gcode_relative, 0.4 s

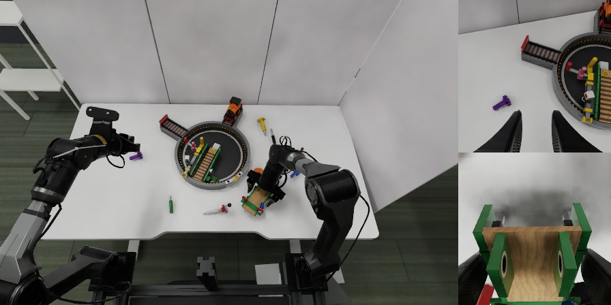R 242 -168 39, -27 21 -94, -62 -78 0, 77. L 305 246 302, 65 -15 -74, -20 -98 2, 23. Camera -106 -36 939, 51 -2 -86, 1 -100 3

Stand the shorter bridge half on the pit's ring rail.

T1 G91 G1 X-0.9 Y-0.2 Z-3.1 A0.0 B0.0 C0.0 S78.0
T2 G91 G1 X0.0 Y0.0 Z0.0 A0.0 B0.0 C0.0 S23.1
